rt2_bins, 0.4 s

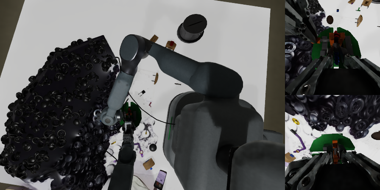R 397 -39 187, -3 -1 -100, 21 -98 0, 15. L 332 -30 169, 14 -70 -70, -98 -20 0, 18. Camera 246 -89 1187, 2 -12 -99, -99 -16 0

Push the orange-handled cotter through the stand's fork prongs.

0 121 127 128 128 128 128 255 128 128 128 128 128 128 255
